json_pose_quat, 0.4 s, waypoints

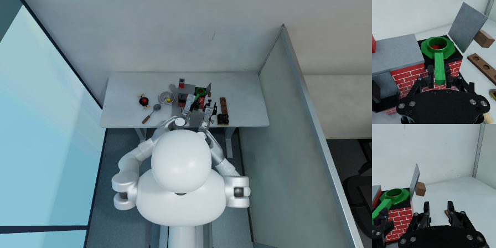R 551 -186 184, 95 -33 0, -33 -95 0, 31. L 602 -86 165, 89 -40 -21, -41 -91 0, 16. Camera -129 -11 1228, 46 -1 -89, 0 -100 1
{"right": {"position": [0.551, -0.186, 0.184], "rotation": [0.118, 0.699, -0.115, 0.696], "gripper": 0.031}, "left": {"position": [0.602, -0.086, 0.165], "rotation": [0.133, 0.761, -0.165, 0.614], "gripper": 0.016}}

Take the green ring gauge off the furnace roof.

{"right": {"position": [0.550, -0.185, 0.184], "rotation": [0.117, 0.701, -0.115, 0.695], "gripper": 0.030}, "left": {"position": [0.600, -0.088, 0.175], "rotation": [0.131, 0.760, -0.160, 0.616], "gripper": 0.000}}
